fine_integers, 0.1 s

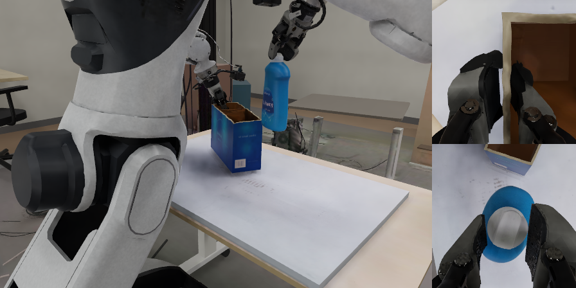R 304 -115 366, 7 57 -82, 99 -13 -1, 33. L 442 190 148, 38 -21 -90, -49 -87 -1, 3. Camera -399 -588 416, 67 66 -33, 70 -71 0
30375,-11456,36620,-20034,-17555,-6213,3255,44190,18988,14835,28649,-7548,6534,315

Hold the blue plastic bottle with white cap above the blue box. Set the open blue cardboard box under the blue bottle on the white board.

32992,-11122,38406,-19849,-17859,-6181,0,43705,16782,14824,29057,-6192,6724,0
